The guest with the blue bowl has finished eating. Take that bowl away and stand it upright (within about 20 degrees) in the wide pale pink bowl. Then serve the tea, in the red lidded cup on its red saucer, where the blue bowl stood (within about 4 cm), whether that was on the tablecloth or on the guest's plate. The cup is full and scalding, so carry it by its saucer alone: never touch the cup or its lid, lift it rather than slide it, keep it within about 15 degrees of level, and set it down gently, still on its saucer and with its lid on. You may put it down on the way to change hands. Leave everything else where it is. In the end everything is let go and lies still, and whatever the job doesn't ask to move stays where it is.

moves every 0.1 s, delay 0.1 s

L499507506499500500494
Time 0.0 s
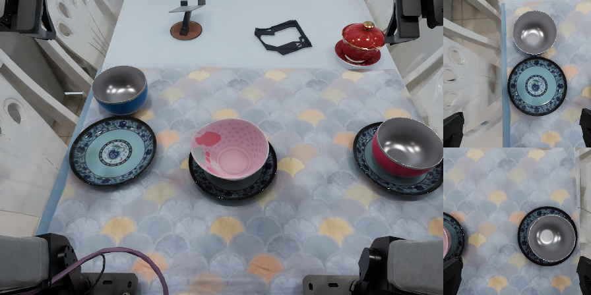C555 R568566335501589546600499499090 L430565337499589546600502499090

L498513512498500500494
L496524521496500500489
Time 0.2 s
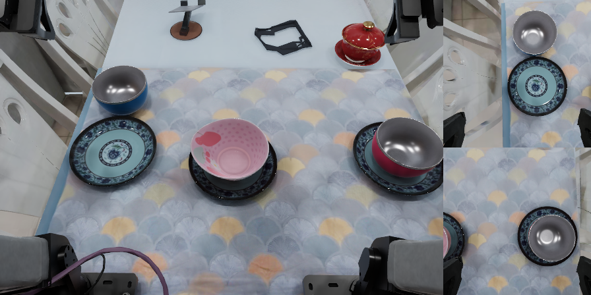C555 R568566335501589546600499499090 L430566337499589546600502499085

L495530528495499500492
L495532531495499500488
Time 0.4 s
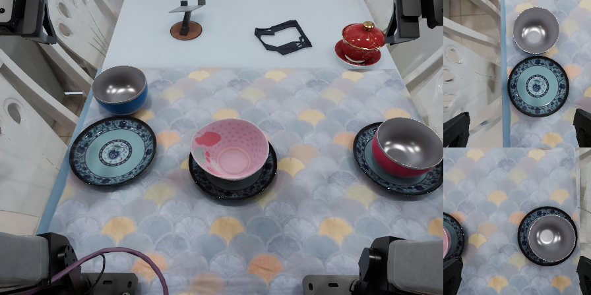C555 R568566335501589546600499499090 L429570340499590543600501499078

L495531533496499500492
L495529533497499500488
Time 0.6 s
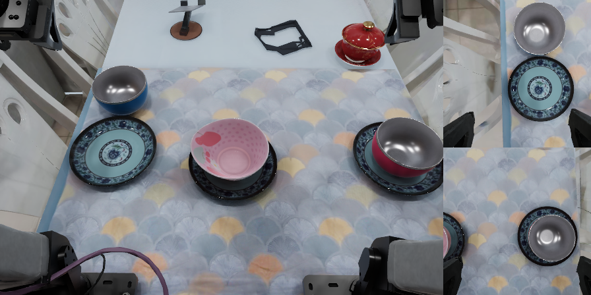C555 R568566335501589546600499499090 L429575344499592539600501499071

L495530533497499500492
L496530532496499500488
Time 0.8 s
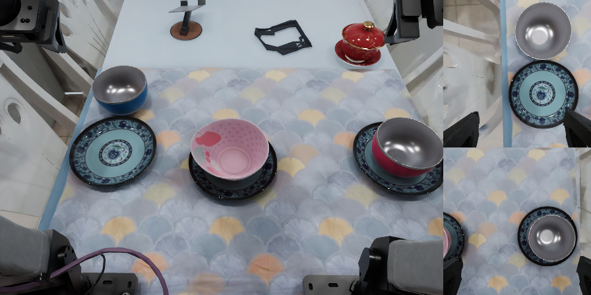C555 R568566335501589546600499499090 L428580349499593536600501499063

L497531532496499500491
L497530532496499500487
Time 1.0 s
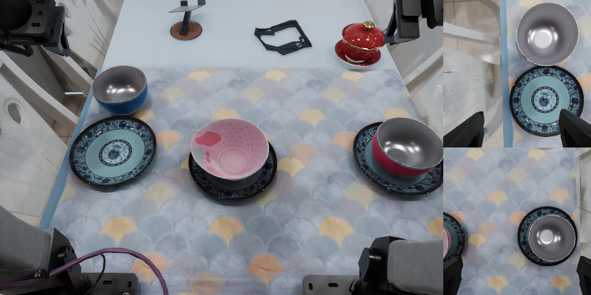C555 R568566335501589546600499499090 L427586353500595533600501499055

L496528533497499500491
L495526534498499500489
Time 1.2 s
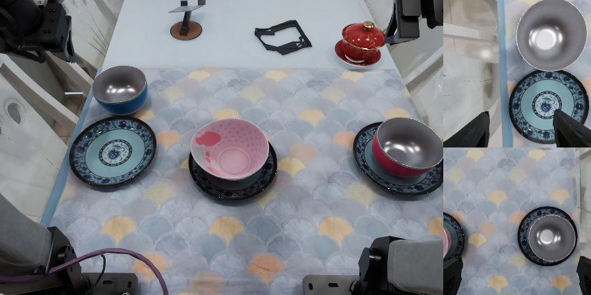C555 R568566335501589546600499499090 L427593357500596528600500499047

L496523533499499500493
L498515524
